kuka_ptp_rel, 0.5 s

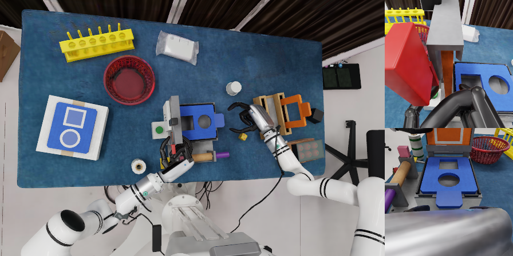R joints 54 -86 -4 -85 -52 56 18, 439 -110 94, -8 87 -49, 100 10 1, 62, tips -14 87 130, -28 138 148, -26 72 85, -38 80 64, -56 81 57. L joints -41 -96 13 -82 100 80 103, 370 107 151, 81 4 -58, 11 -99 7, 30, tips 23 95 112, 48 126 137, 41 79 83, 54 82 67, 68 86 54. Camera 348 258 949, 6 -25 -97, 0 -97 25

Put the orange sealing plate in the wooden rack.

R: GRIP(68.0)
L: PTP_REL {A1 0.20, A2 -0.45, A3 -0.01, A4 0.79, A5 0.27, A6 0.36, A7 -0.09}
L: GRIP(0.0)
L: SET_thumb({thumb_x -4.0, thumb_y 3.9, thumb_z -8.5})
L: SET_index({index_x -1.5, index_y -12.3, index_z -3.7})
